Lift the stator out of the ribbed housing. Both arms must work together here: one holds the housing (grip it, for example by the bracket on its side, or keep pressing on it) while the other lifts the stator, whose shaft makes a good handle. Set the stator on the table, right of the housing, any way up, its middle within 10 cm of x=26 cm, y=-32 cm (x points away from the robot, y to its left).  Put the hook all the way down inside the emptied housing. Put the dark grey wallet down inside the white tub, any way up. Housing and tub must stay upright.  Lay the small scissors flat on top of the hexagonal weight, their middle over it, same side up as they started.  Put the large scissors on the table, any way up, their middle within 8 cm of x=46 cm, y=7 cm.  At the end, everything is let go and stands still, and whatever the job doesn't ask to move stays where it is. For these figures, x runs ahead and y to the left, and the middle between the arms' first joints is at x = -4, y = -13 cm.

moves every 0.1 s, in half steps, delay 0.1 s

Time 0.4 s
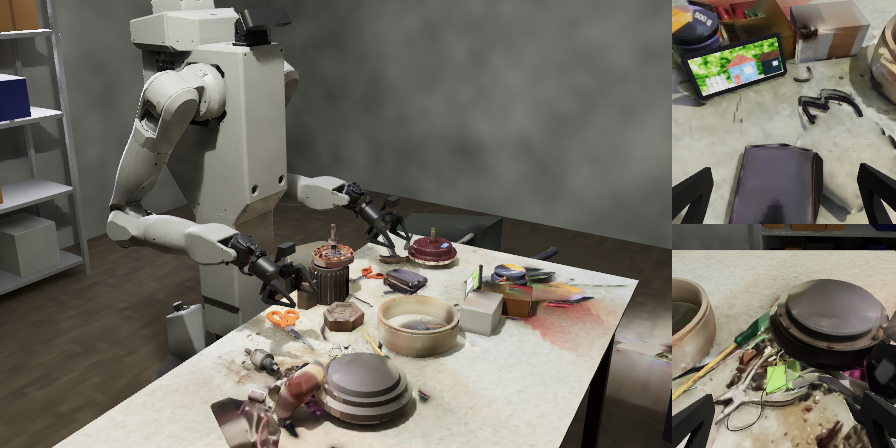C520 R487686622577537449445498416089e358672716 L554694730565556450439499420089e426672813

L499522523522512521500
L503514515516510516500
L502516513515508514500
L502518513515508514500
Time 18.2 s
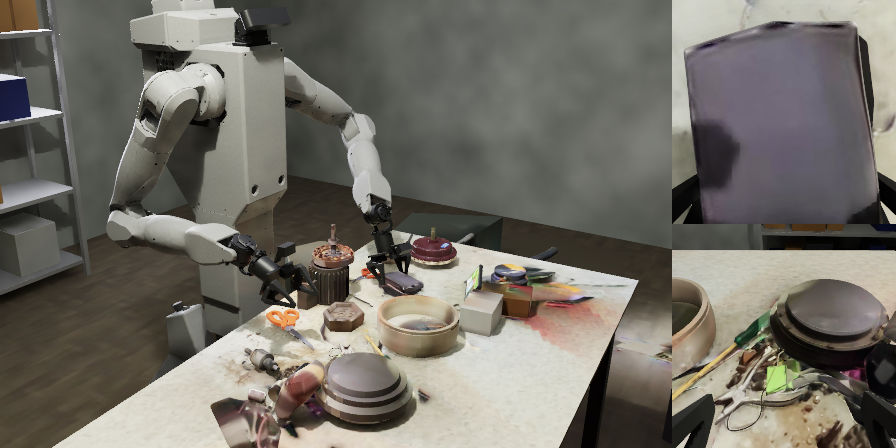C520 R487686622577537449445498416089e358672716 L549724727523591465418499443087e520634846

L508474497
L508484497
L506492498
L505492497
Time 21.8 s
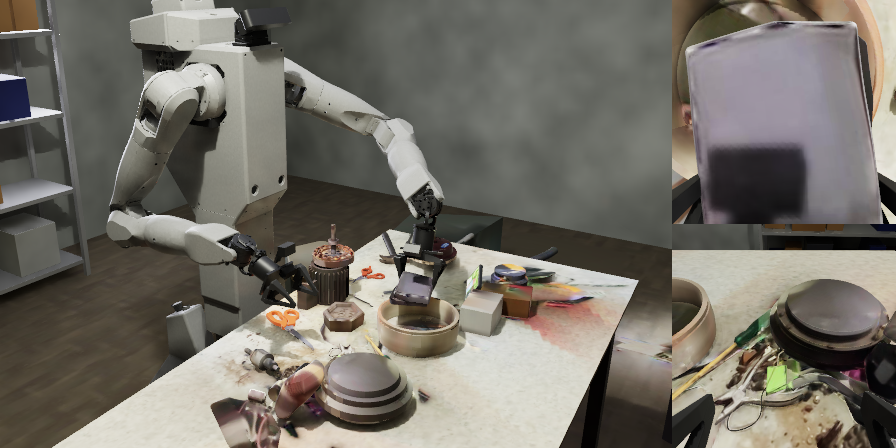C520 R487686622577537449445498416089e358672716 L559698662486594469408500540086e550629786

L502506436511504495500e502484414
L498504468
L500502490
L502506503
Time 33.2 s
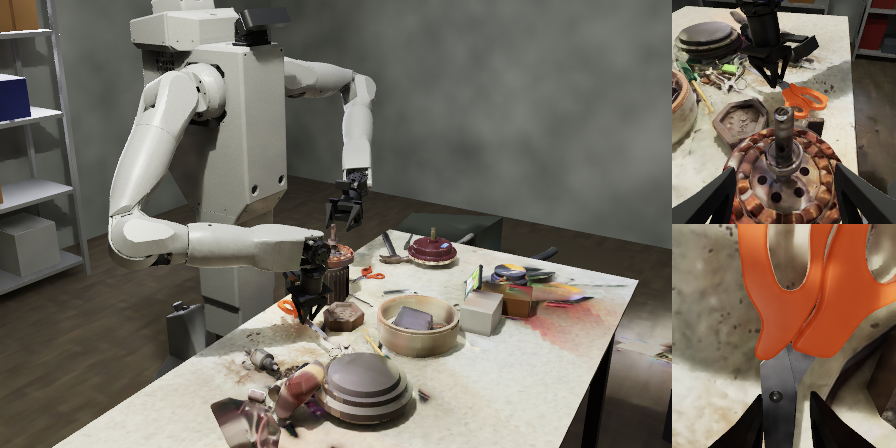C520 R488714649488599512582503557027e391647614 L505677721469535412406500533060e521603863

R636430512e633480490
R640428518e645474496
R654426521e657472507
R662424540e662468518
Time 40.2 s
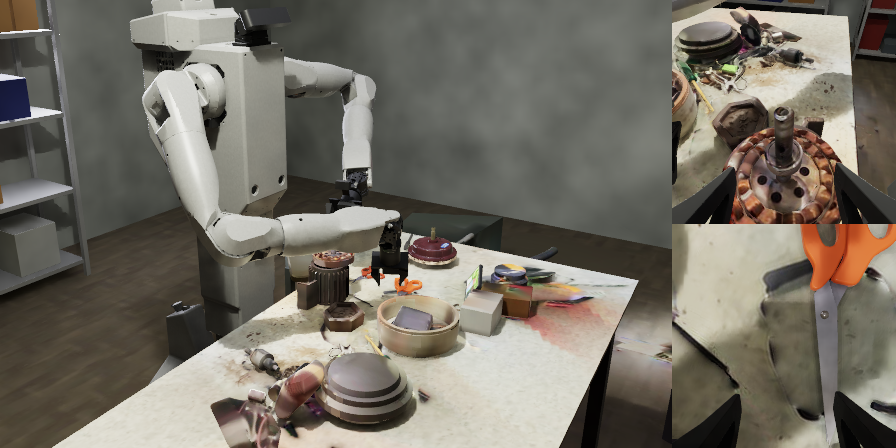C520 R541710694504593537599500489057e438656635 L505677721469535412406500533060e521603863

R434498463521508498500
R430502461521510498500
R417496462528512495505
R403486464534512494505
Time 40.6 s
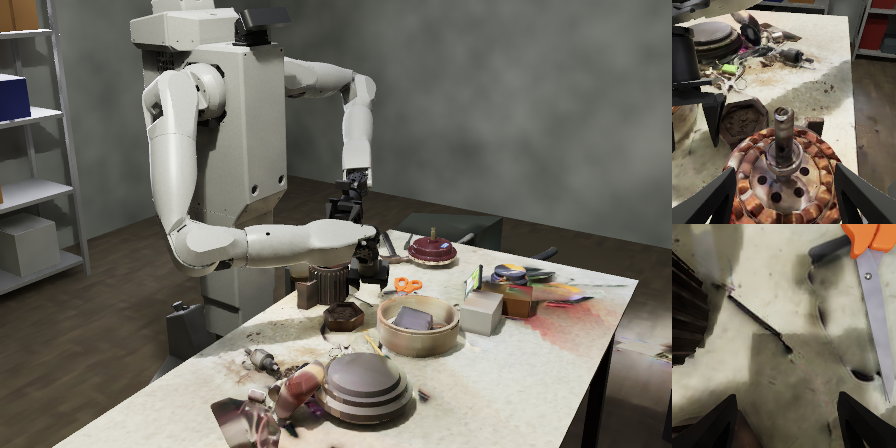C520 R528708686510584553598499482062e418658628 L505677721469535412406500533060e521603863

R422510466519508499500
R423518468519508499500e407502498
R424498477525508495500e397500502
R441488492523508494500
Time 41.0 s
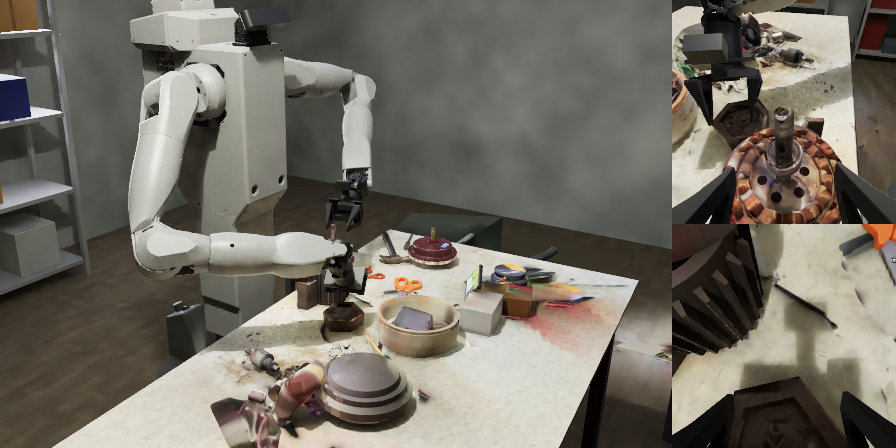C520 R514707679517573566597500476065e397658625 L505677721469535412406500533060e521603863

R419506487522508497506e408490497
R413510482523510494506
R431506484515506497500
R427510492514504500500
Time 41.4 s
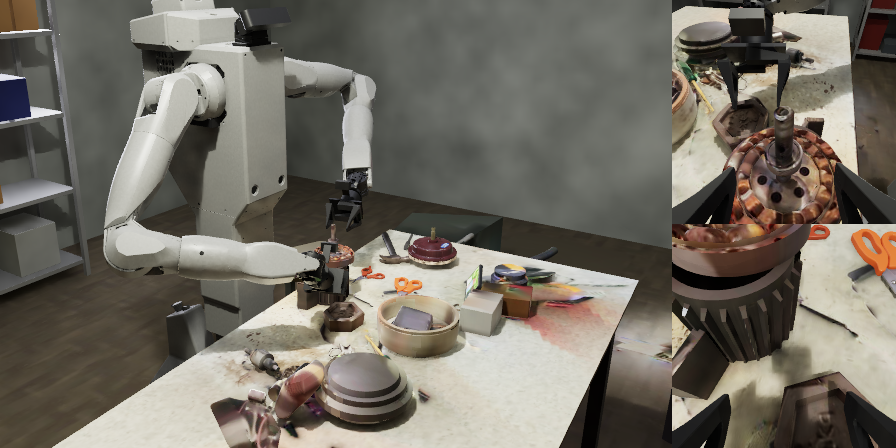C520 R500705677524561576595500470069e381657625 L505677721469535412406500533060e521603863

R457500498512504497500
R443500502515506494500
R452506504512504497500
R434512506513504498500
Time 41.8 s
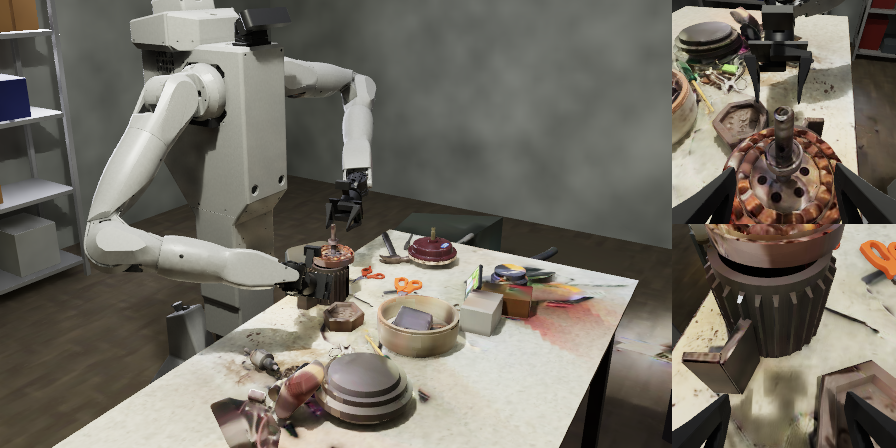C520 R491705677529551581594499467069e369654625 L505677721469535412406500533060e521603863

R423514511514506495500
R440514519512506497500
R451524524508502502500
R482512517
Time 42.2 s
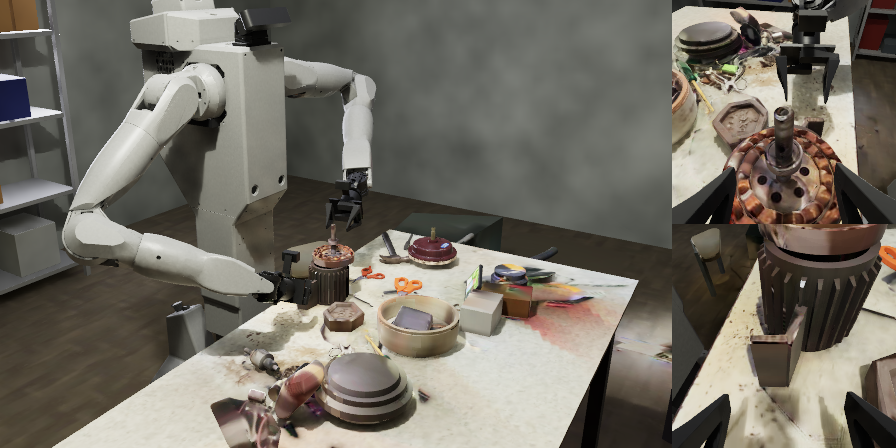C520 R478708678532545583593501464069e358649626 L505677721469535412406500533060e521603863

R501500509
R505496504
R502496503
R502496503
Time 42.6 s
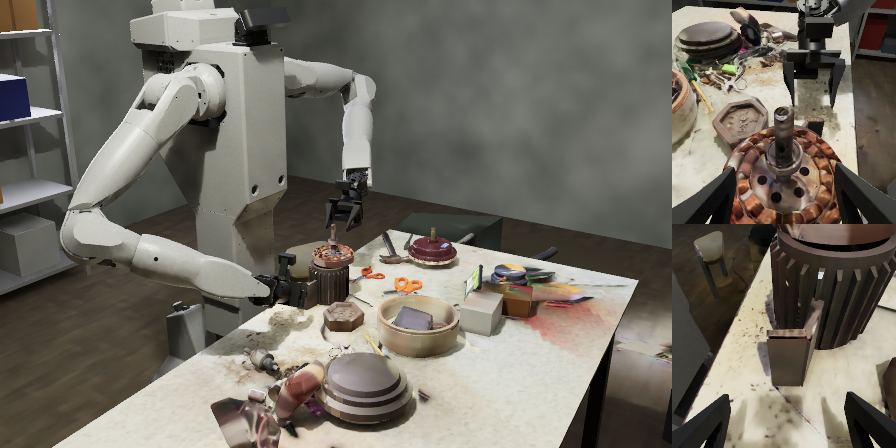C520 R477709679532544584593501463069e357649627 L505677721469535412406500533060e521603863

hold
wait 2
R508510519 L497504481498500501500
R515520536499502498500 L490508461
R518524548 L485510450
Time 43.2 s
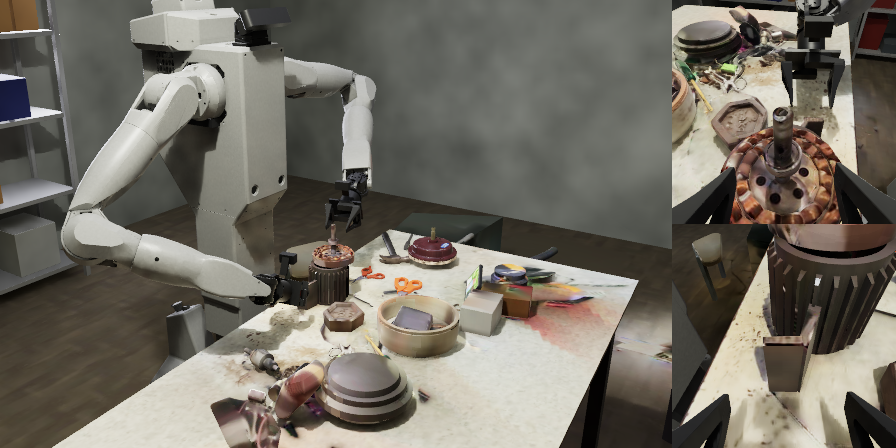C520 R478709681534543584593500463069e357651628 L504678720469535412406500533060e522604862

R515524548 L486510451497500502500
R512524535 L493508461
R511520527 L496510469
R506512513500500500460 L499506481499500498460
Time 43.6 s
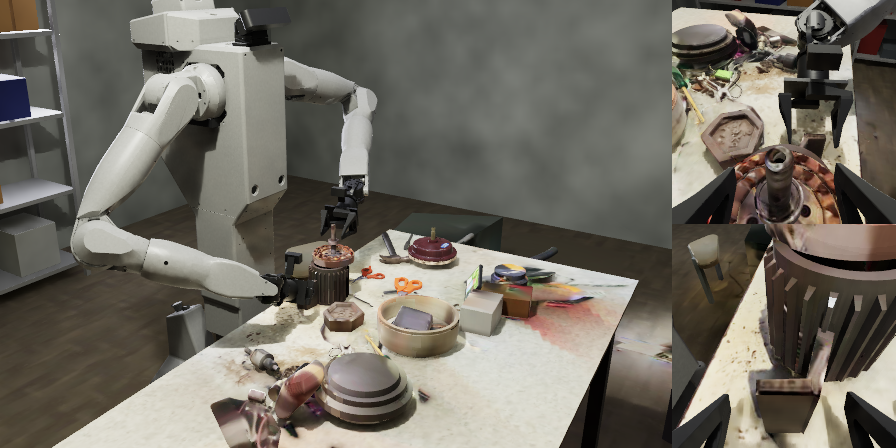C520 R481713690534542584593499463069e360656632 L501680712468533411406499534060e522614858

R502506503500500500460 L503502491499500498460
R499506496498500501460 L505500497499498498460
R497506495498500501466 L506500498500498500475
R497506495498500501468 L503502501500500500486
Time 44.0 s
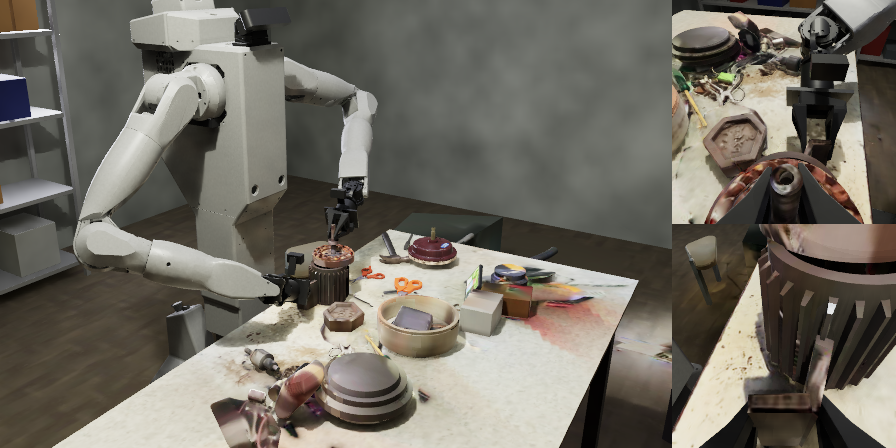C520 R482714692535542584592499462034e361657634 L501680710469533411405500533016e522616857

R495506496498500501468 L503502501500500500485
R498504497498500501468 L503500501500500500485
R499504498
hold
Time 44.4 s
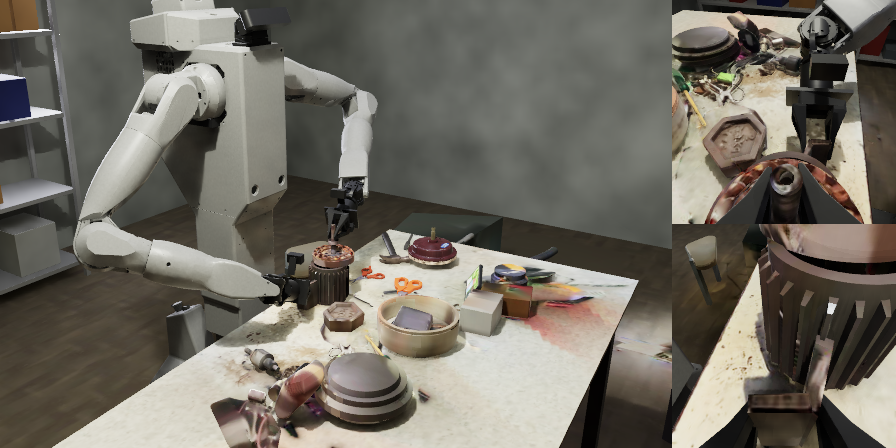C520 R482714692535542584592499462034e361657634 L501680710469533411406500533016e522615857

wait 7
R499502498500500500504 L500476500
L500452500
L498428501
L498404497
L494384487487504499490
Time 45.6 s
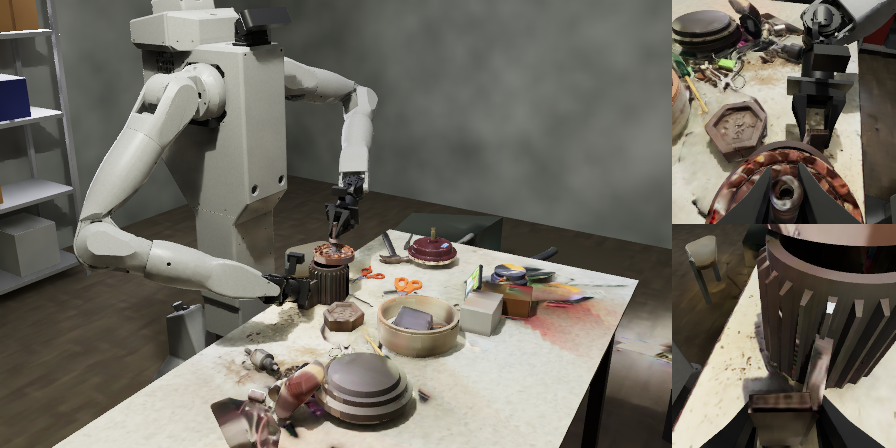C520 R483714692535542584593499462033e361657634 L502678712470540413405497531016e523611859

L490376482484504498490
L485384474486504500490
L476394468486504500490
R500498500500500500528 L460414452487508499490
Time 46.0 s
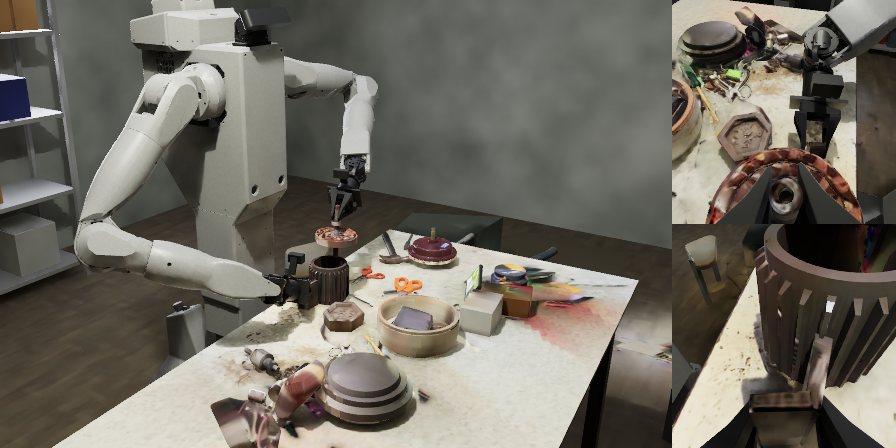C520 R483714692535542584593499462033e361657634 L504665712471542414405498531016e524605860

R500498500500500500528 L451432442488510501490
R491484480500500500519 L443446427488510501490
R482470459 L436450420486510500490
R466466421 L428452416486512500490e505602436
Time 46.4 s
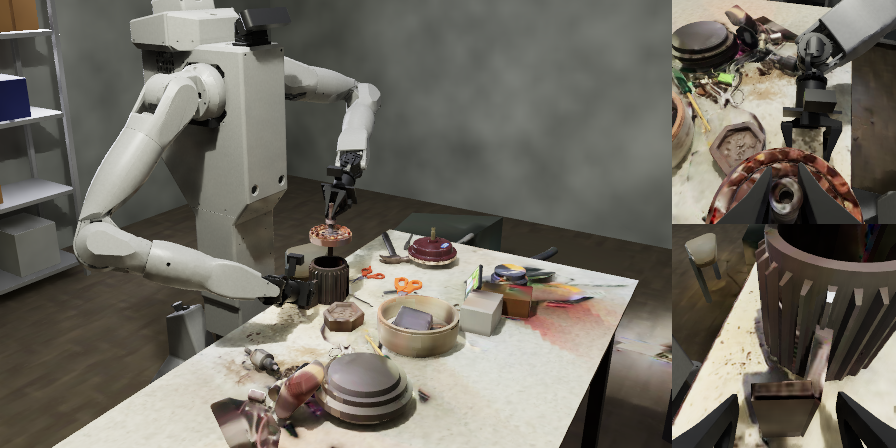C520 R482714691535543584593499462059e361657633 L500663706470546416406498533016e526610857

R456464397 L429452417488512501490e503602430
R468478432 L444452439487510502490
R459478429 L443458437488510503490
R451466413 L444464432491510501490
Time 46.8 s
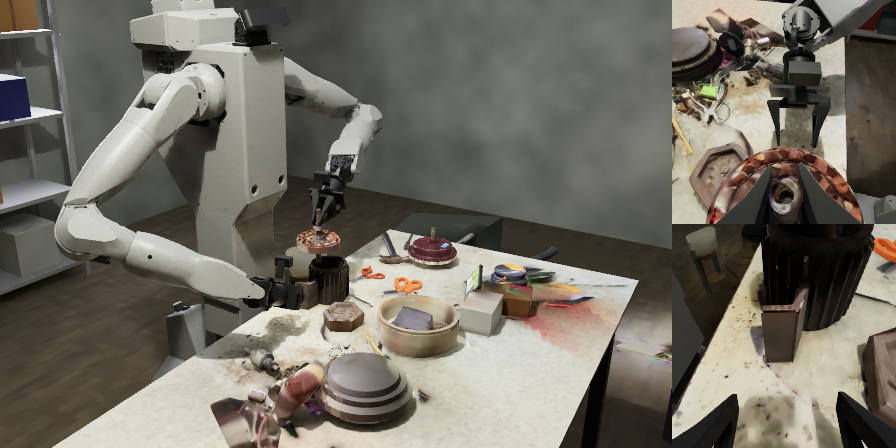C520 R475708671535544583592499462059e354645624 L490664694466548419407498537016e527628844

R463476438 L458460442488508501490
R457478415 L451458434486508500490
R450464398e470436470 L443468427489510498490
R441458385e468426466 L437502417498512497490
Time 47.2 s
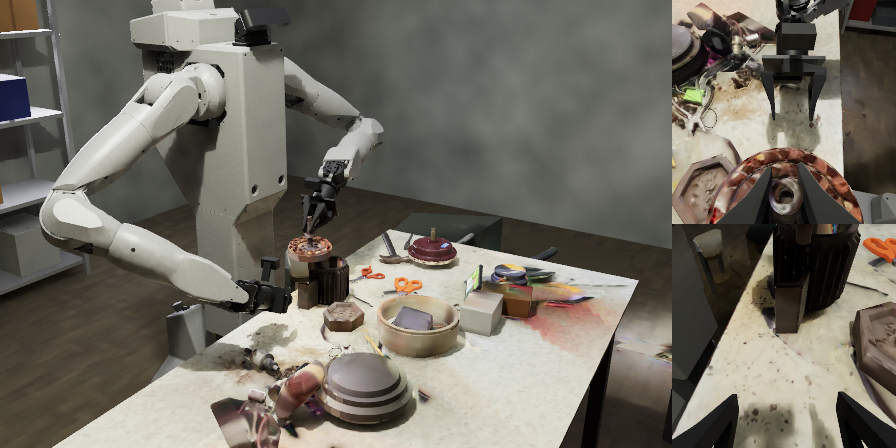C520 R467702657535542584593498462059e349634618 L484668686465553423408498540016e527638833

R433464376 L434512410496514498490
R432466379 L440526415498516497490e487568395
R439462385 L448540419501514494490e486558401
R450466401 L454544425501510494490
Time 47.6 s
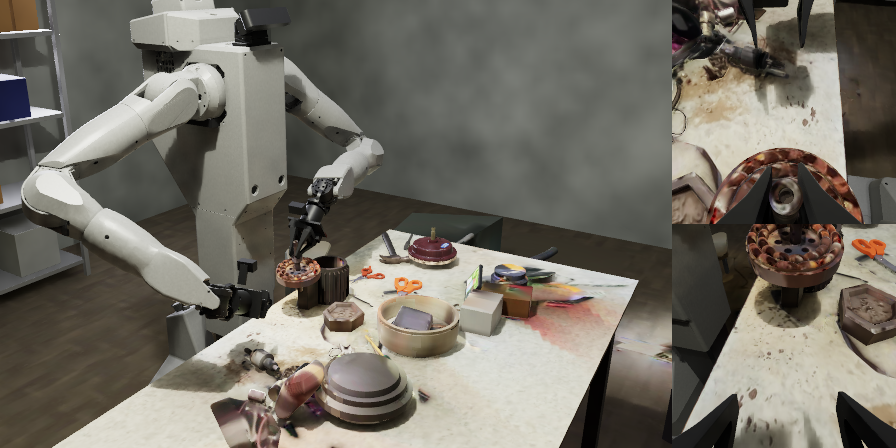C520 R456694633535542584593499462059e344620611 L475682674462562431412498547016e526651816

R458472417 L454540432501512494490
R470480445 L458518434498512497490
R483486464 L462504434494508499490
R492492488 L468498439493504500490
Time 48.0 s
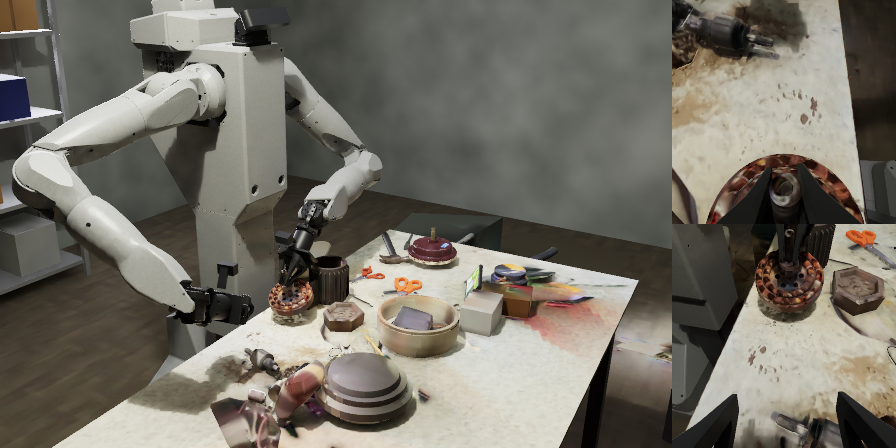C520 R448689616534544583593499462059e343609607 L468697665461569439415498552016e523658801

R498496501 L469496446493504500490
R501496504e498508504 L468500449493502500490
R502496506 L468500449493502500490
R501498509 L468500449493502500490e494510448
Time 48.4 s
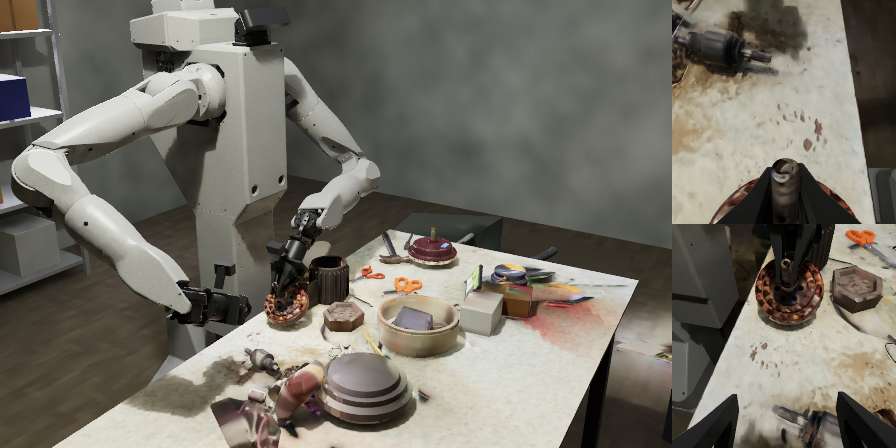C520 R447688614534544583593499462059e343609607 L463701657460569440415498553016e521661792

R500502510 L468500449494502502490e494508448
R502500506 L474494455494502502490
R504496502 L475492459494500502490
L482494476
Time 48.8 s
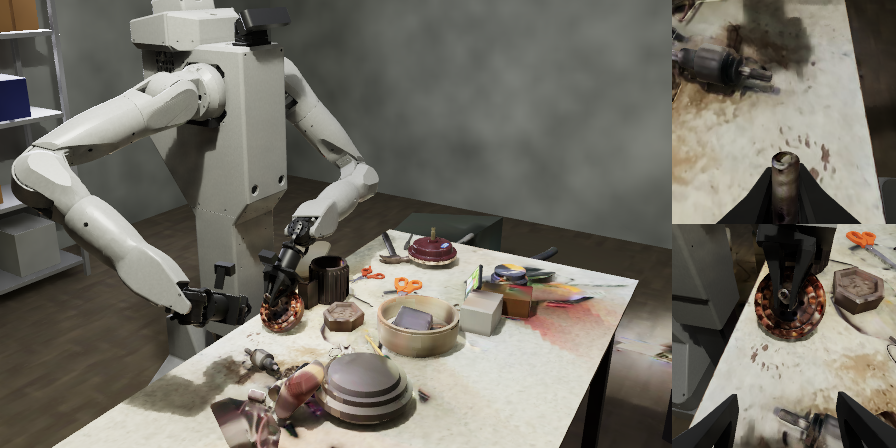C520 R447688615534544583593499462059e342609607 L459704649461569439416499553015e520663784

L485490488
L491490497
L492490496
L495492496
L495492496
L495492496
L495494496
L496494498498502501536
L496494498498502501536
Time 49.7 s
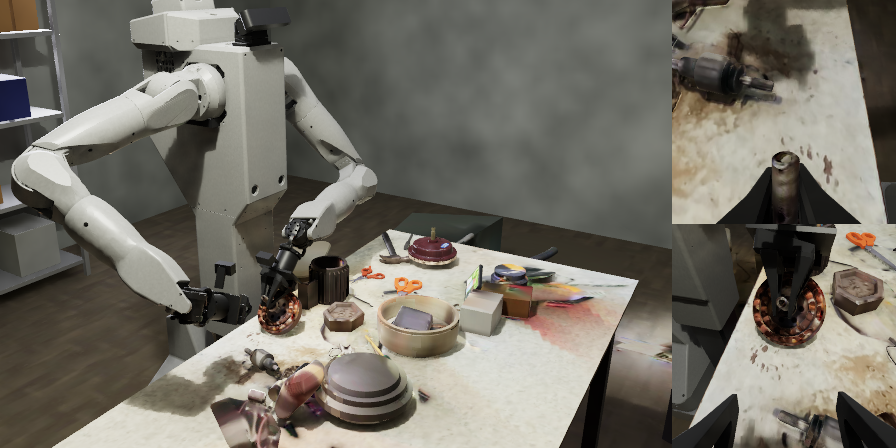C520 R447688616534544583593499462059e342609607 L458703647461568438415500553018e518664782

L500498500500500500529
L506510505502498499509
L507512507
L504510507
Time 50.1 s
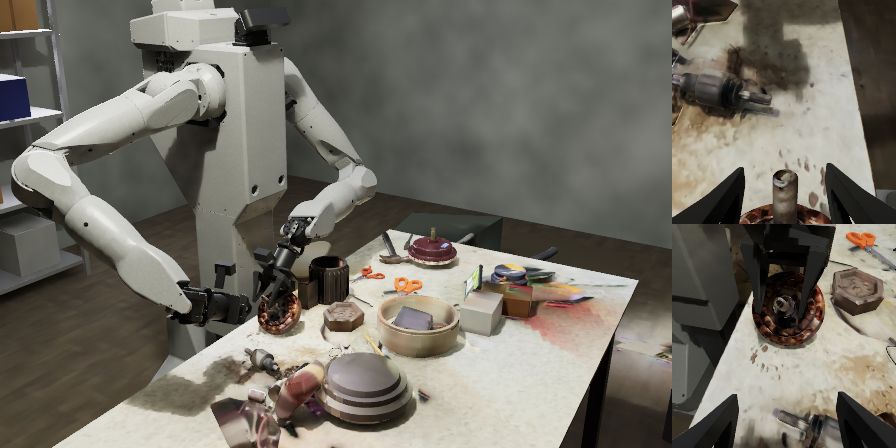C520 R447688616534544583593499462059e342609607 L456701646460566437416500554050e518664781

L503508505
L509482513
L513456520
L522438533502502499500
L528438541
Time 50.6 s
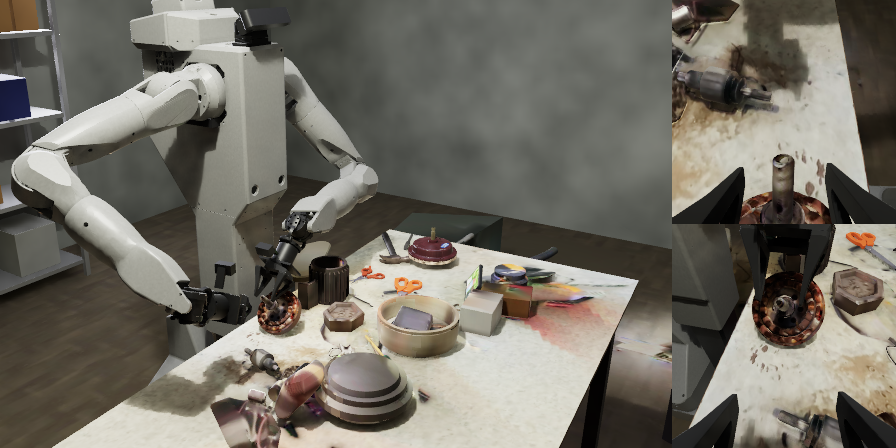C520 R447688616534544583593499462059e342609607 L458696649460567437416500554050e520662784

L550448563504504495500
L566460583505504494500e567434570
L577474595508504494500e571422583
L584480595509506492500
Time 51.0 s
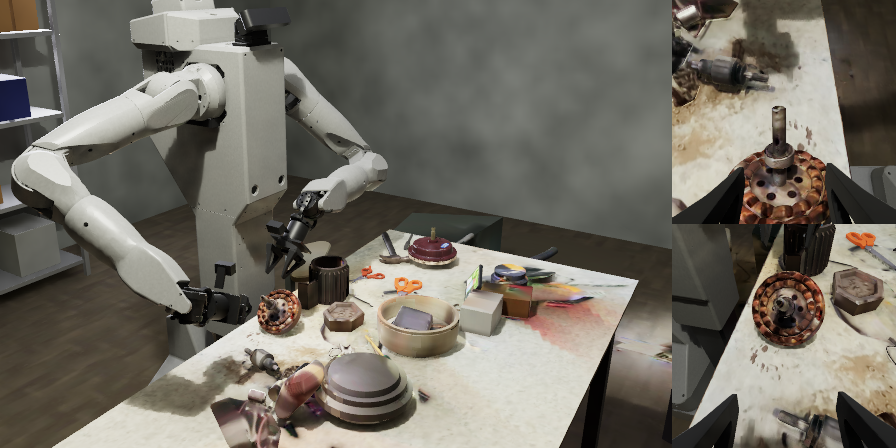C520 R447688616534544583593499462059e342609607 L466687662459569441418499557050e529654794

L580486596509506492500
L577492595508506490500
L576502598508508490500
L578506601510508490500
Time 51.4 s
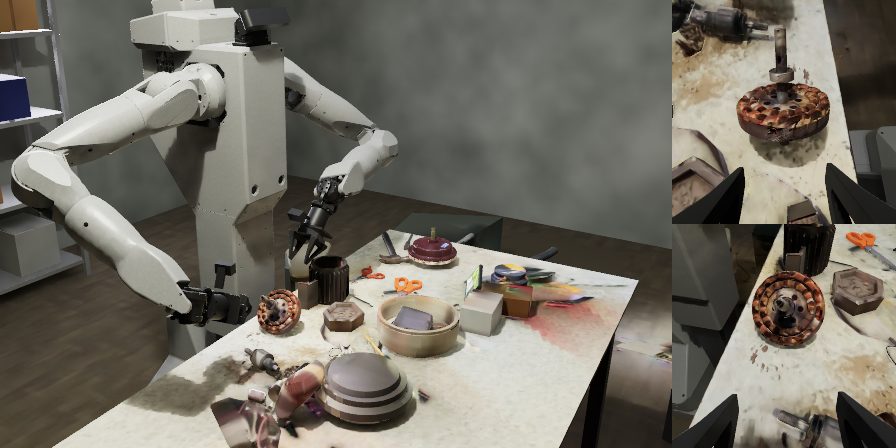C520 R447688616534544583593499462059e342609607 L480685680459574447421499561050e538640811

L584510603509506489500
L586514601509506489500
L586524609511508488500
L588532612511508488500
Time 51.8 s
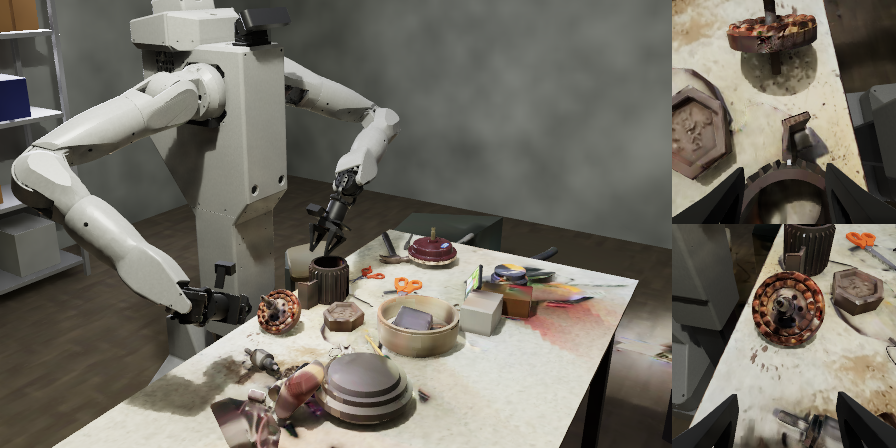C520 R447688616534544583593499462059e342609607 L494688700460580455425499566050e541625828

L588540609509508489500
L585546607509508489500
L582558604511506488500
L577562600510506490500e470474552
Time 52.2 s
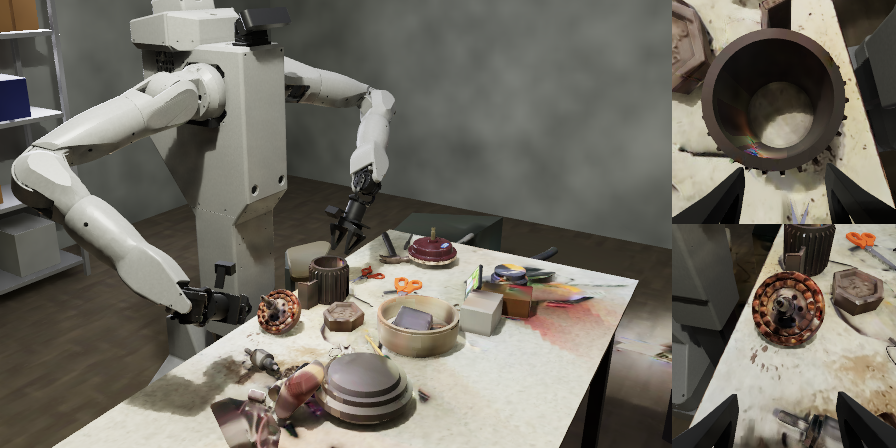C520 R447688616534544583593499462059e342609607 L507695719462585463430500571050e538613841

L569574588509506492500e473488538
L558590586507504493500
L530592566508502497500
L516578538506502498500
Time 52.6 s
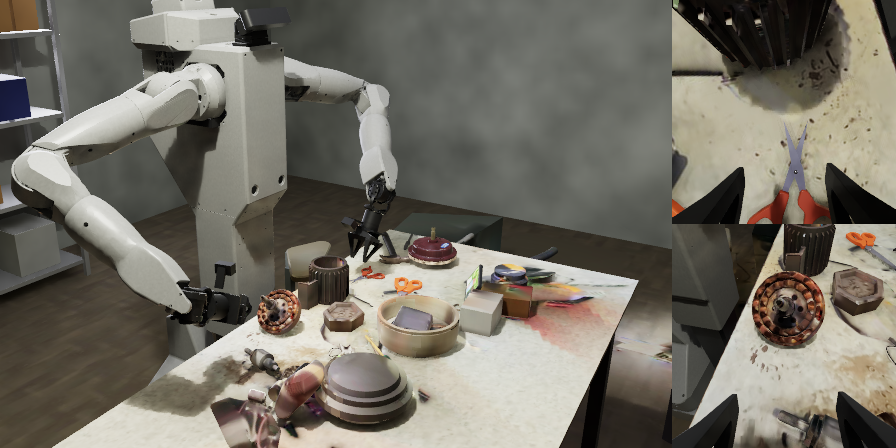C520 R447688616534544583593499462059e342609607 L522711738467589470433501574050e534610849

L507552510
L497534492
L493516490
L497508495
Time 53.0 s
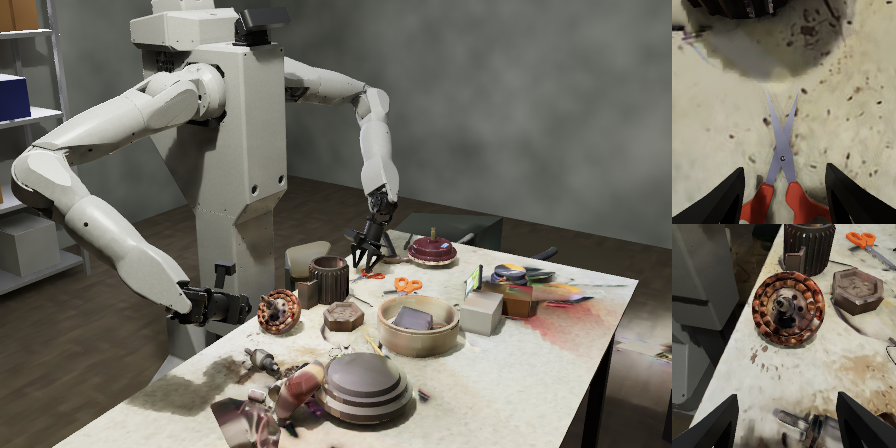C520 R447688616534544583593499462059e342609607 L524720741467590472434499575050e533613848

hold
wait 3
L499508498
L499512498
L500516500
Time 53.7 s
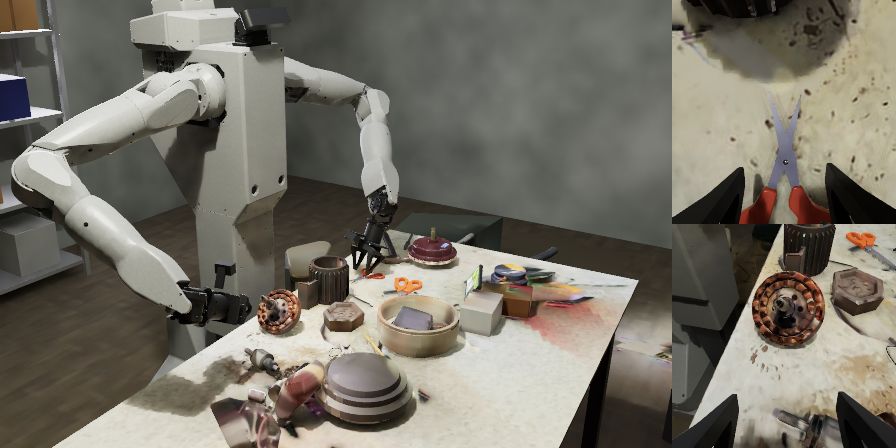C520 R447688616534544583593499462059e342609607 L524721741468590472434500575050e533613847

L500516500
L500516500
L499510498
L497510499
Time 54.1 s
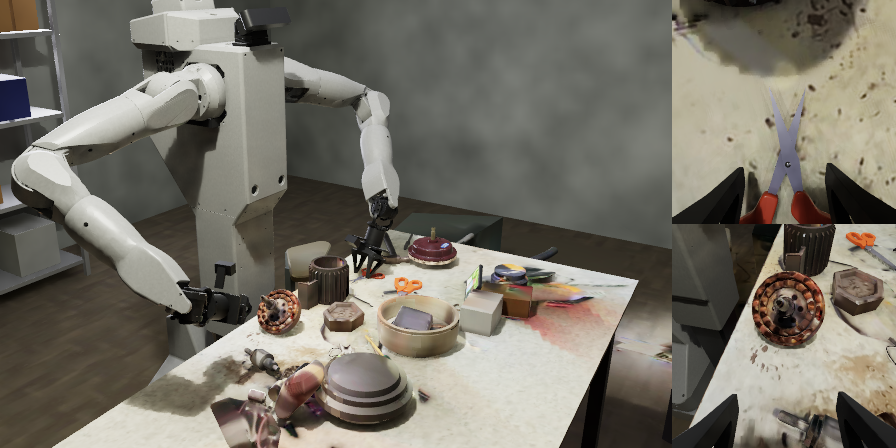C520 R447688616534544583593499462059e342609607 L525724741468590472434500575050e533615846

L497512499
L498514501
L498512501
L497512499
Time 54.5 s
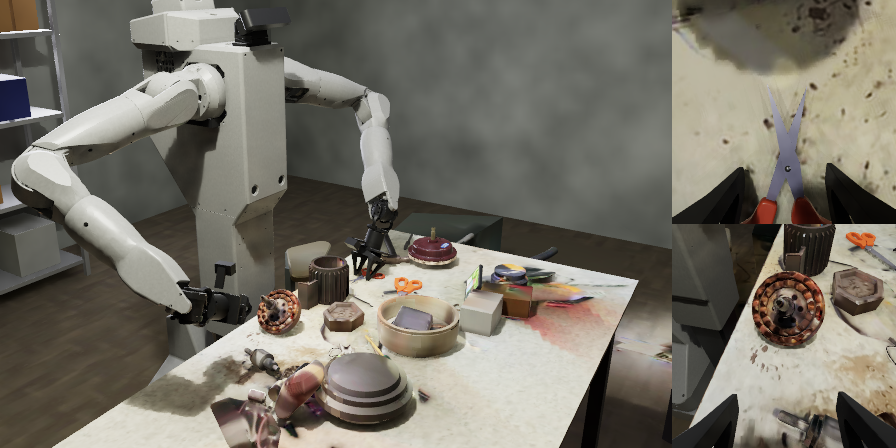C520 R447688616534544583593499462059e342609607 L525726741468590472434500575050e533616846

L497512499
L500500500
L500500500
hold
